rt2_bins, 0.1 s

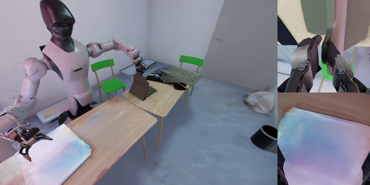R 453 -446 202, 75 31 -58, 37 -93 -2, 121. L 354 541 277, 15 31 -94, -13 -94 -32, 9. Camera 1085 -354 854, -53 62 -59, 76 65 0

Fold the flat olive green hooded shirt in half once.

0 128 128 128 128 128 128 0 130 143 114 126 128 126 255
